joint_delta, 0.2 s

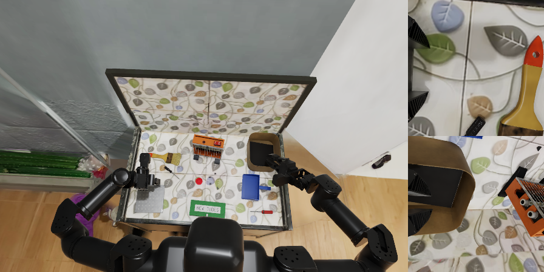R joints -47 -85 68 -111 -6 -3 15, 499 -288 134, 65 50 -57, 66 0 75, 17. L joints -42 73 -57 -109 133 48 62, 372 327 8, 16 1 -99, 6 -100 0, 59. Camera 51 26 1262, 44 2 -90, 5 -100 0

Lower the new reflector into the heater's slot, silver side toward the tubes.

R499499500499499501501501 L534552496430500454488501
